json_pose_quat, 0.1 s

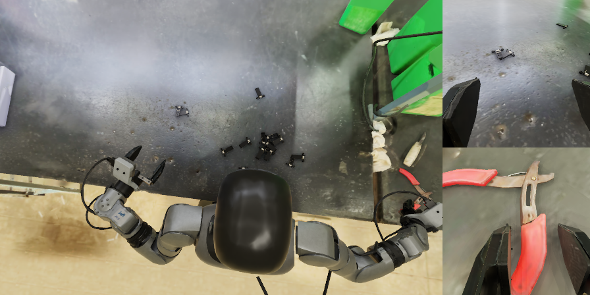R 127 -541 0, 58 -52 -63, -69 -73 -4, 39. L 159 279 117, 89 -37 -28, -36 -93 8, 80. Camera 34 57 813, 24 4 -97, 13 -99 0
{"right": {"position": [0.127, -0.541, 0.000], "rotation": [0.144, 0.836, -0.340, 0.405], "gripper": 0.039}, "left": {"position": [0.159, 0.279, 0.117], "rotation": [0.143, 0.789, -0.124, 0.584], "gripper": 0.080}}

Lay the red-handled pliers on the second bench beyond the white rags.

{"right": {"position": [0.118, -0.543, -0.002], "rotation": [0.149, 0.842, -0.342, 0.389], "gripper": 0.040}}
